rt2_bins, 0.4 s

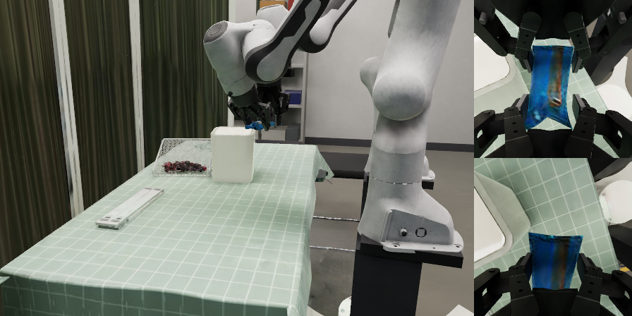R 362 -9 217, 0 0 -100, -96 27 0, 51. L 380 47 216, -16 -60 -79, -96 27 -1, 51. Camera 59 1199 446, 31 -91 -27, -95 -32 0

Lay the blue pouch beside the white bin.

0 128 128 127 128 128 128 125 129 128 128 128 127 128 135
